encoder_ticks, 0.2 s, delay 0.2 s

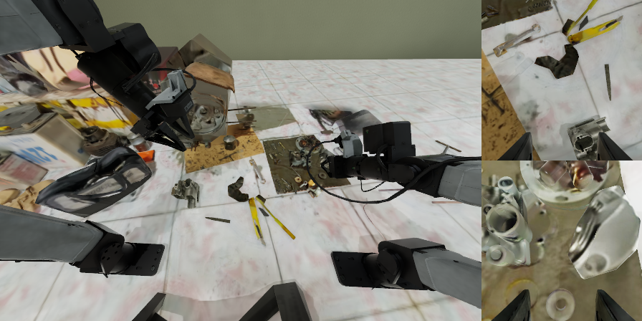R joints 8 64 27 -13 0 0, 287 -293 73, 63 8 -77, 13 -99 0, 44. L joints -19 87 89 -86 33 79, 228 153 240, -10 -55 -83, -98 17 1, 44. Camera -13 4 464, 62 4 -78, 4 -100 -2
2134,2775,2351,1899,2049,2048,44,1830,3043,3058,1074,2427,2945,44

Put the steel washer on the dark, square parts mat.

2135,2735,2469,1705,2050,2048,44,1830,3043,3058,1074,2427,2945,44
